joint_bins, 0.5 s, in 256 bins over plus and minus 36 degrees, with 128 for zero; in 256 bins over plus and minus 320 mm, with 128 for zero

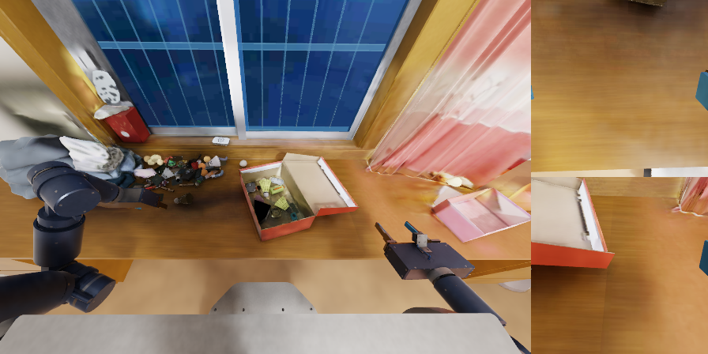R joints 46 -91 73 133 -36 -25 -156, 379 -427 192, 93 1 -38, 2 -100 3, 91. L joints -107 -77 115 -135 -16 127 -36, 470 418 159, 31 -4 -95, -1 -100 4, 92. Torso joints 567. Base. Camera 152 -3 716, 64 -1 -77, 0 -100 1

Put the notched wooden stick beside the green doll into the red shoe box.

128 128 128 128 128 128 128 253 128 128 128 128 128 128 128 254 128 131 129 118
